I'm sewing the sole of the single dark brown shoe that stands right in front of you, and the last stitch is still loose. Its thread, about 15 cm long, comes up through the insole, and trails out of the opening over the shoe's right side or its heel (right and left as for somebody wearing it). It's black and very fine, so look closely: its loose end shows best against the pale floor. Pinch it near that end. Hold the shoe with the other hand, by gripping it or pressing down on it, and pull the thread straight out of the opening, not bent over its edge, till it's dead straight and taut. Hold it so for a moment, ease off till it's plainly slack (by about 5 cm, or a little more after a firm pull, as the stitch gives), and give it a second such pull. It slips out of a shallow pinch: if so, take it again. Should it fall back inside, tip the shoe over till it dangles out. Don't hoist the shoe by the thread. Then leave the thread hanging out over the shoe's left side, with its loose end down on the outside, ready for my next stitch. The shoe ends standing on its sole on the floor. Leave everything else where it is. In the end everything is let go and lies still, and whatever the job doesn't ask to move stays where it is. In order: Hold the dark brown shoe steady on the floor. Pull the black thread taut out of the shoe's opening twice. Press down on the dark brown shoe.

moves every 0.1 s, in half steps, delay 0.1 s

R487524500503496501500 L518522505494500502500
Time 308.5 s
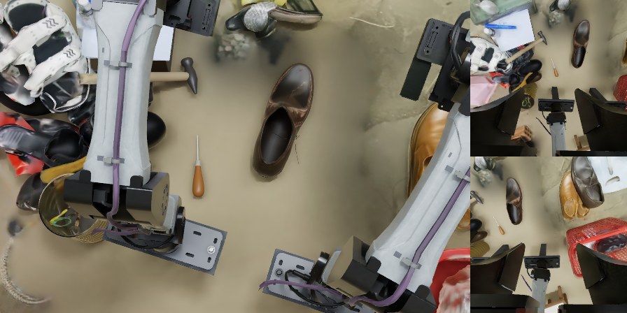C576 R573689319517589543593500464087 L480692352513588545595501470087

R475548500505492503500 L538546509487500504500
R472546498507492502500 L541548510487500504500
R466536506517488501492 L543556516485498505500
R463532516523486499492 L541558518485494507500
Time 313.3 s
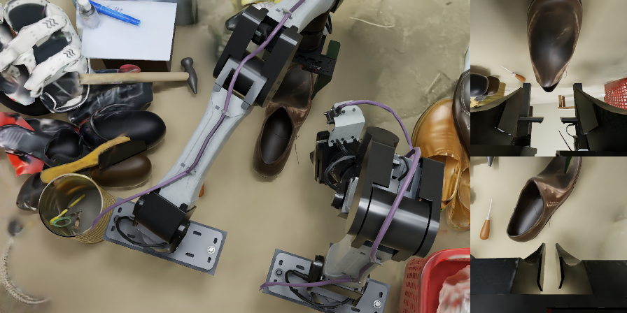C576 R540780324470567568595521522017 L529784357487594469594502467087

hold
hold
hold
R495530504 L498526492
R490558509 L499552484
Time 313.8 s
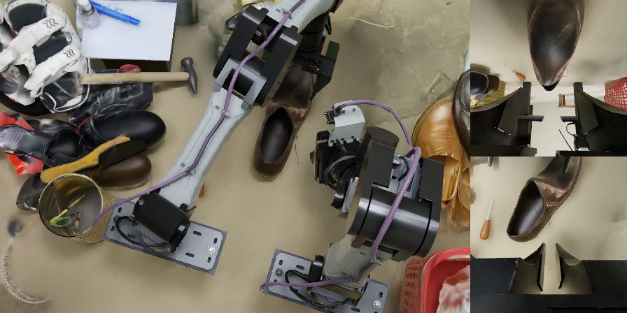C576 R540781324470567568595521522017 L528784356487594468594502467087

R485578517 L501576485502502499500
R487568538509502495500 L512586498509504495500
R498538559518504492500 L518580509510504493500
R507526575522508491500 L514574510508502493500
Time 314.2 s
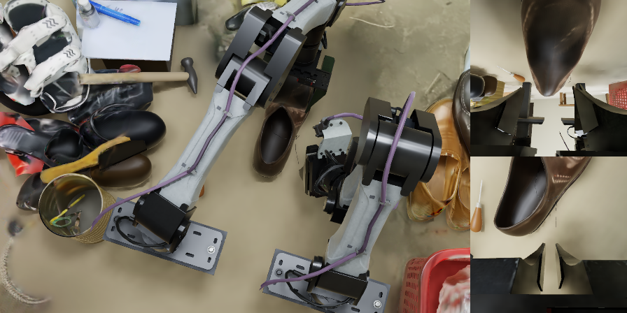C576 R536796320466572561594526522017 L527791352484593466594503466087

R508520571520510491500 L511566513508502493500
R504524558513508494500 L511554513508502493500
R499522544509508495500 L511540513508502493500
R502518539508508498500 L508530512507502496500
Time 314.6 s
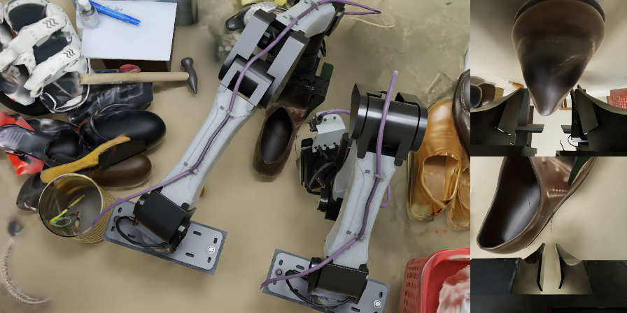C576 R535801327468568566595522524017 L527799352485593467594503466087

R502514533506508498500 L507524510507502496500
R502514527503508497500 L507522508505502496500
R501512523503508497500 L507522508505502496500
R500516521501506497500 L507522508505502496500
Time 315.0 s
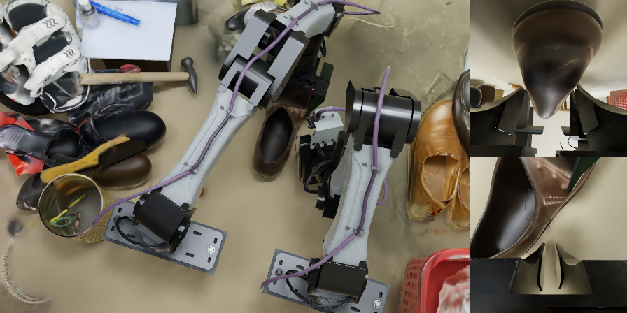C576 R535804329468567567595521524017 L528799353485593467594503466087

R502516518501508497500 L504518507505502496500
R502516520501508497500 L504512505
R502516520501506497500 L501504504
R502512518501506497500
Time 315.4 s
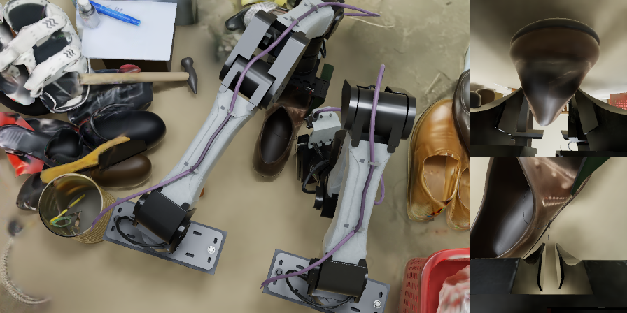C576 R534805330468567568595521523016 L528802353486594469594502465087

R502512514499506498500
R502512506497506499500
R502512506496506499500
R501514504496506499500
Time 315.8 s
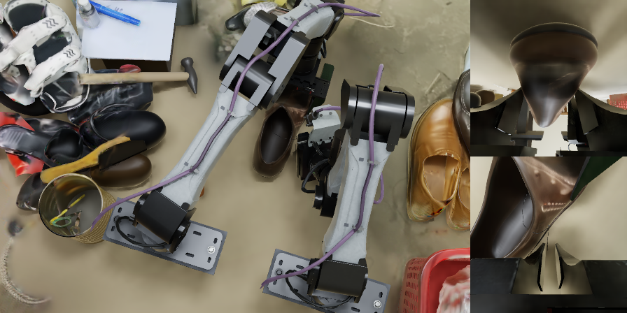C576 R534805331469566569595521524016 L528802353487594469594502465087

R501514504496506499500
R503514501495506497500 L501496502
R503512497493504498500 L501496502
R504512492493504498500 L501496502
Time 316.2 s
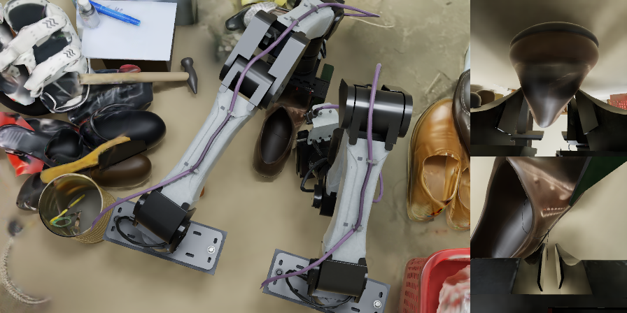C576 R534805333469564570595520523016 L528802353486594469594502465087

R503512489493502498500 L501496502
R503512489493502498500
R503512489493502498500 L501496502
R503512489493502498500
R504506486493502498500
R505500484493502498500
R505500482493502498500
R503500484493502498500
R505504488493502498500
R505508488495502497500
R505508488493502498500
R504508486493502498500
R503508484493502498500
R505510484493502498500
R503508484493502498500
R503508482493502498500
R503508484493502498500
R505508484493502498500
R503508484493502498500
R505508484493502498500
R505508482493502498500
R503508482493502498500
R503508484493502498500
R503508484493502498500
R505500488493500498500
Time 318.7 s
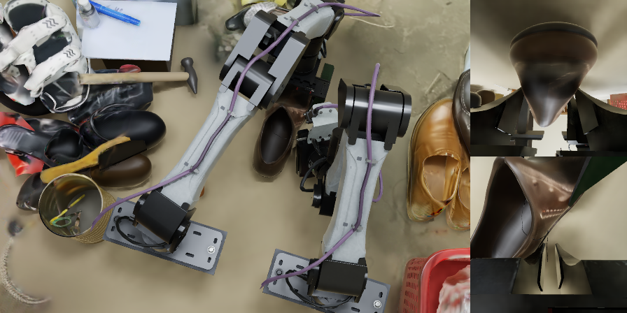C576 R534805333470564570595521522016 L528802353487594469594502465087

R507490489493502498500
R507490487493502498500
R507488489
R505494490
R503500491
R503504491
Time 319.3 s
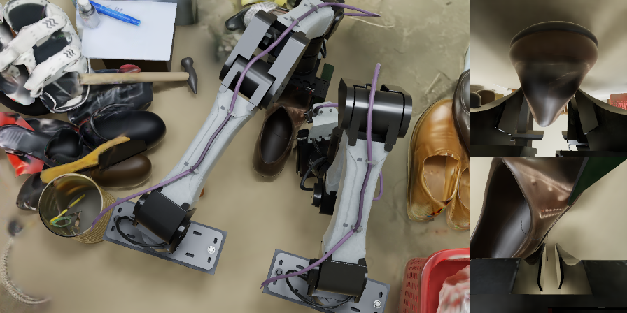C576 R534805333470565569595521522016 L528802353486594469594502465087

R503508491
R503508491
R502508487
R501508485
R501508485
R501508485
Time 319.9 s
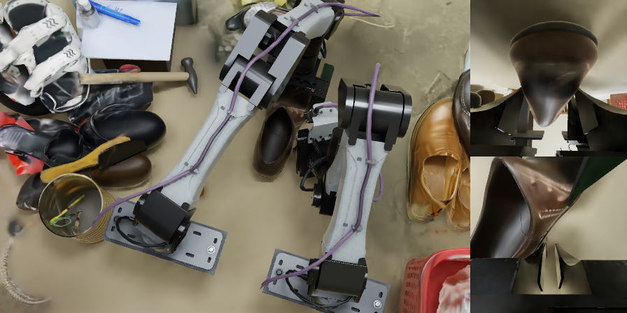C576 R535805333470565570595521521016 L528802353486594469594502465087

R501508485
R501508485
R501508485
R501508485
R501508485
R501508485
R501508485
R501508485
R503498482
R502488480
R503488476
R504490473
R503494476
R502498480
R500504485
R498508488
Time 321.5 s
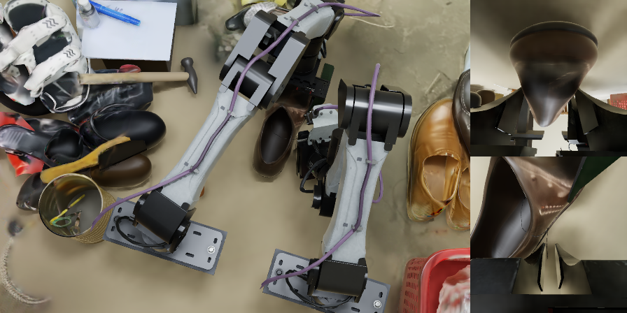C576 R535805332471566569596521521016 L528802353486594469594502465087

R499508490
R498508488
R499508484
R498508482494498500500
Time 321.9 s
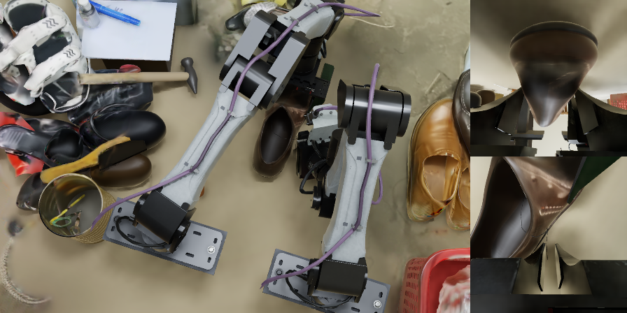C576 R535805332471565570596520521016 L528802353486594469594502465087

R498508482494498500500
R498508482494498500500
R500508485494498500500
R500508487
R498508488
R499506490
R499506490
R499506490
R499506490
R499506490
R499506490
R499506490
R499506490
R499506490
R499506490
R500500487
R501496485
R501496485
R500496485
R500500485
R499504484
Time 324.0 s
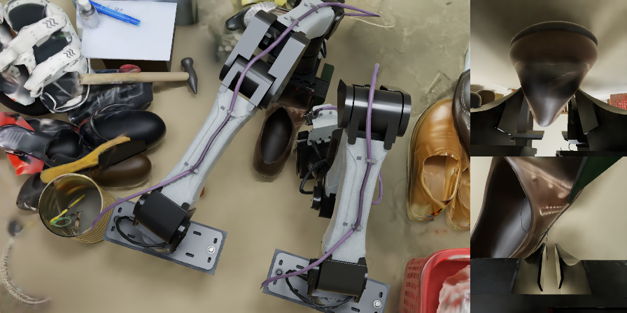C576 R535805332471565570596520521016 L528802353486594469594502465087

R500504485
R500504485
R500504485496500499484 L500500500500500500460
R500504485496500499484 L500500500500500500460
R498502486496498501494 L500500500500500500460
R498502488 L500500500500500500460
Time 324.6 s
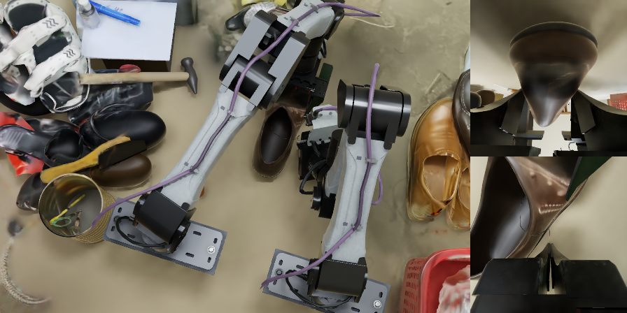C576 R535806332471565570596519521000 L528802353487594469594502465081

R498500488 L500500500500500500460
R498500488
R505492477 L500506500
R512484467 L500512500
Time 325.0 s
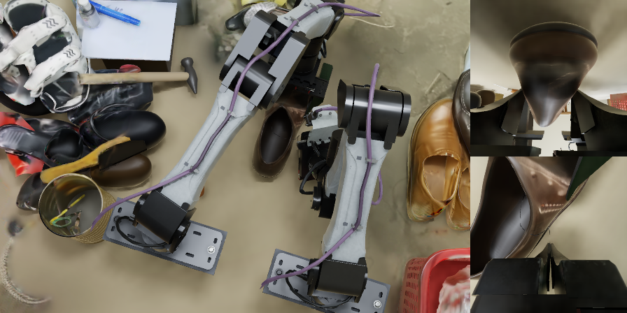C576 R535806332471566570596519522000 L528802353487594469594502465081

R516462464 L500512500
R515438474 L500512500
R503414501500500500500 L500512500
R496396533501502502500 L500512500
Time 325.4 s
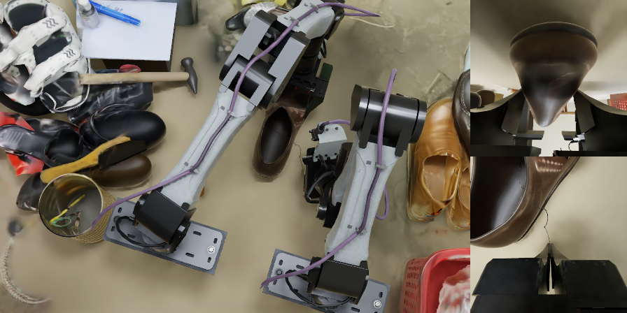C576 R537803319472574561596523516000 L528802353487594469594502465081

R485398553492508502500 L500512500
R475414541475514506500 L500512500
R466434524459520509500 L500512500
R465438522455526510500 L500512500
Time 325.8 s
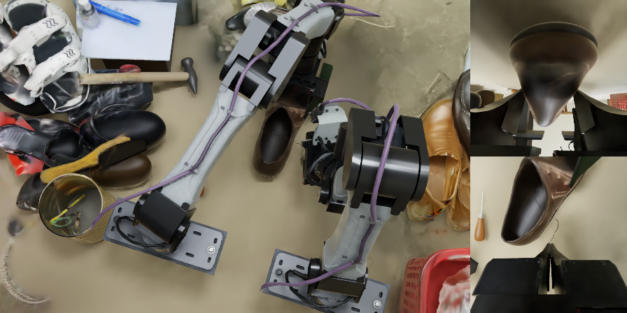C576 R533789325471578556596525514000 L528802353487594469594502465081

R464436512452528509500 L500512500
R466436505456528508500 L500510500
R475444508470524505500 L500510500
R484446503480522504500 L500510500
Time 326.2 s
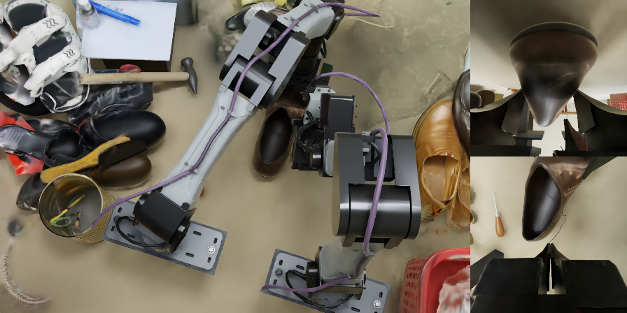C576 R528783323473589536596529499000 L528802353487594469594502465081

R491446505489518504500 L500510500
R490442516497516503500 L500510500
R490440528505512503500 L500510500
R488448527506510505500 L500510500
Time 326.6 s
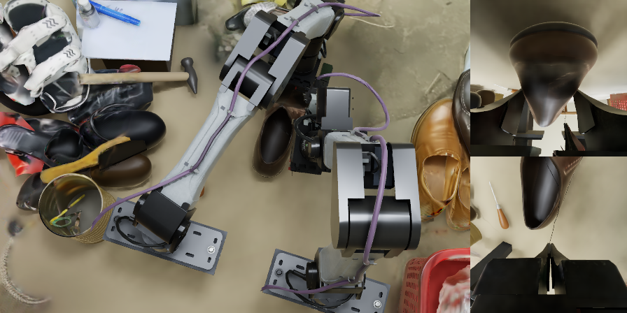C576 R528781319474593527595529490000 L528802353486594469594502465081

R492452528511508503500 L500508500
R495452529513506502500 L500508500
R495452525515506501500 L500508500
R495456518513504502500 L500508500
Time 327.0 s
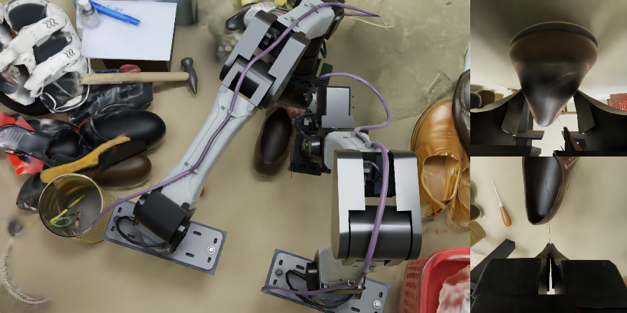C576 R528778318474593527595530488000 L528802353486594469594502465081

R497462516511504501500 L500508500
R495468512509504501500 L500508500
R495472510507504502500 L500508500
R495472512507504502500 L500508500
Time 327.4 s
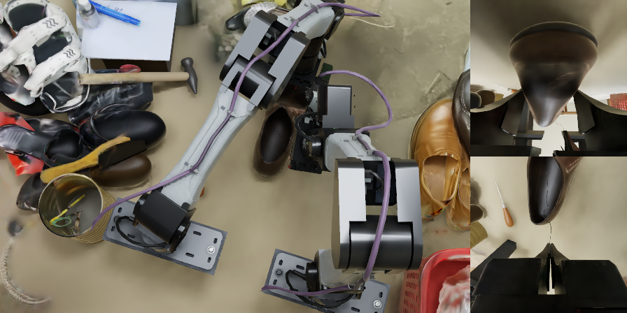C576 R528777319474593528595530488000 L528802353486594469594502465081

R495472512507504502500 L500506500
R495472512507504502500 L500506500
R495476512507504502500 L500506500
R496484508 L500506500
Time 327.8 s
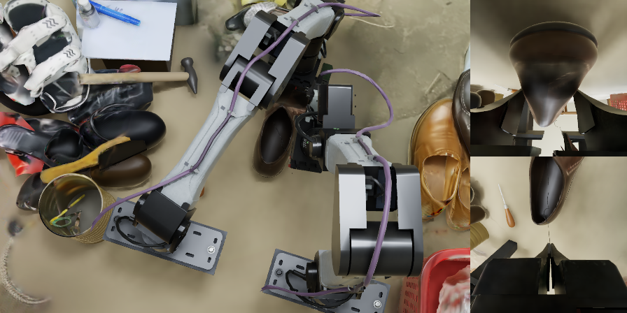C576 R528774320475592531594530488000 L528802353486594469594502465081

R497492503 L500506500
R496496501 L499506498
R497496503 L499506498
R497496505 L499506498
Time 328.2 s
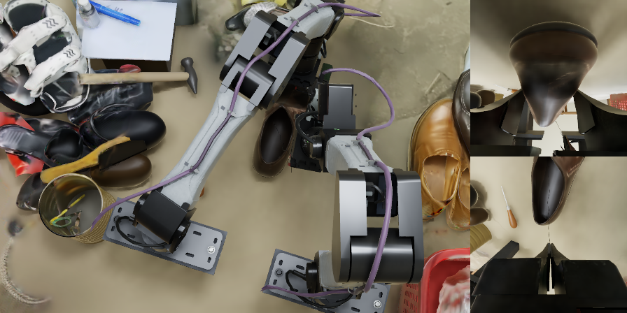C576 R527774320474592531594531487000 L528802353486594469594502465081

R499496504 L497506499
R499496504 L497504499
R499498504 L499504498
L497506499
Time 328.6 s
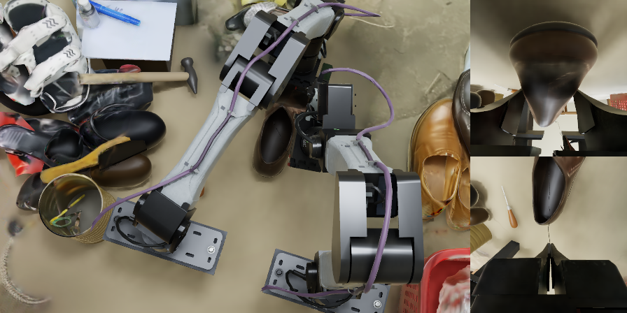C576 R527774320474591531594531487000 L528802353486594469594502465081

L499506498
L499506498
L499504498
L499506498
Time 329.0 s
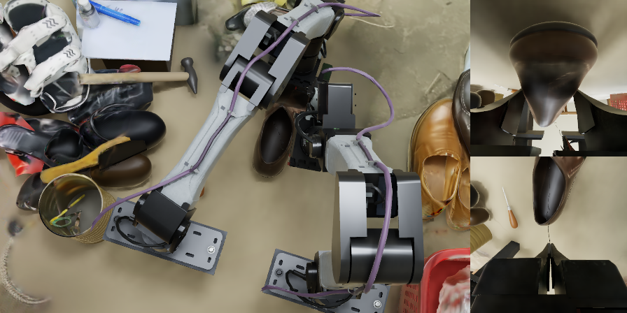C576 R527773320474591531594531487000 L528802353486594469594502465081

L499506498
L497506499
L499506498
L499506498
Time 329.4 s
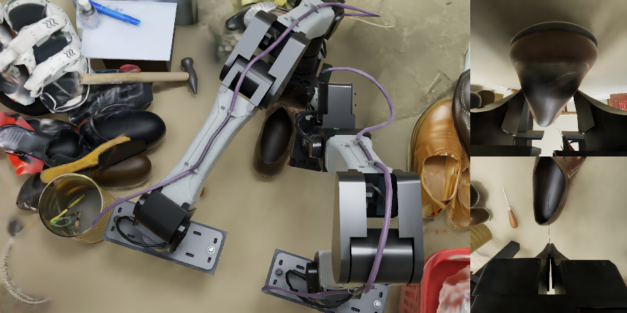C576 R527773320474591531594531487000 L528802353486594469594502465081

L499504498
L497506499
L497506499
L497506499
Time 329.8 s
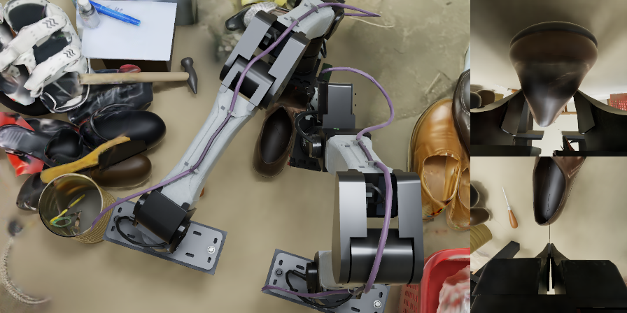C576 R527773320474591531594531487000 L528802353486594469594502465081

L499506498
L499506498
L497506499
L499506498
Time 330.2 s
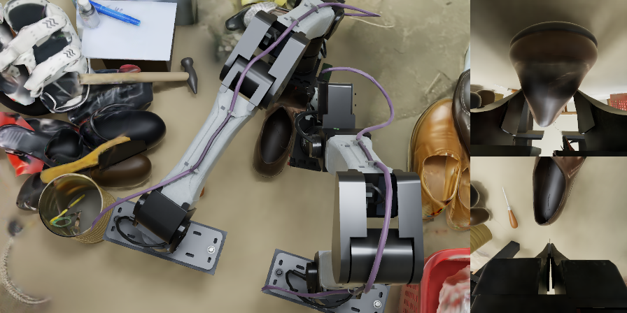C576 R527773320474591531594531487000 L528802353486594469594502465081

L499506498
L499506498
L497506499
L497504499
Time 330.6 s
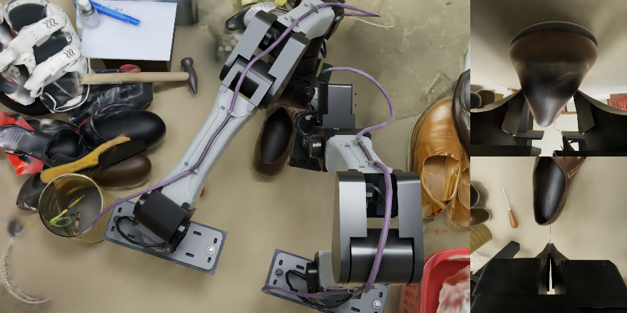C576 R527773320474591531594531487000 L528802353486594469594502465081

L499506498
L499506498
L499506498
L497506499
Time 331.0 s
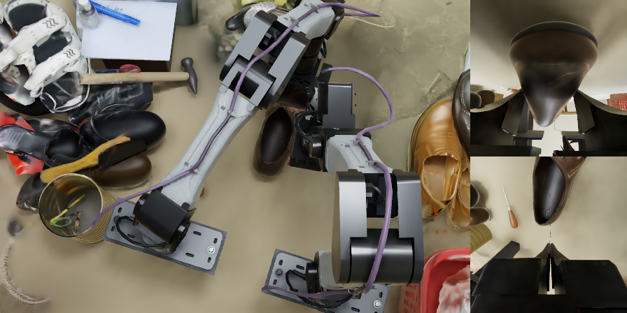C576 R527773320474591531594531487000 L528802353486594469594502465081

L497504499
L499504498
L499506498
L497506499
L499506498
L497506499
